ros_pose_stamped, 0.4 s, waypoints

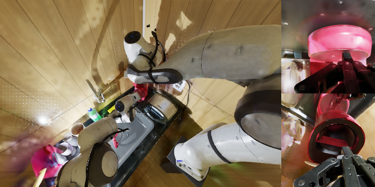R 553 -387 423, 23 -31 -92, 78 63 -2, 1. L 566 -382 156, 29 -72 -63, 93 36 1, 0. Camera 150 0 921, 43 -43 -79, -71 -70 0
right_pose: {position: {x: 0.5532, y: -0.3874, z: 0.4231}, orientation: {x: 0.422, y: 0.884, z: -0.094, w: 0.177}}
right_gripper: {position: 0.0006}
left_pose: {position: {x: 0.5665, y: -0.3819, z: 0.1563}, orientation: {x: 0.511, y: 0.743, z: -0.241, w: 0.358}}
left_gripper: {position: 0.0000}

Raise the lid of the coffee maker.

right_pose: {position: {x: 0.5700, y: -0.4505, z: 0.4798}, orientation: {x: 0.427, y: 0.873, z: -0.105, w: 0.210}}
right_gripper: {position: 0.0002}
left_pose: {position: {x: 0.5600, y: -0.3747, z: 0.1276}, orientation: {x: 0.516, y: 0.751, z: -0.234, w: 0.340}}
left_gripper: {position: 0.0004}
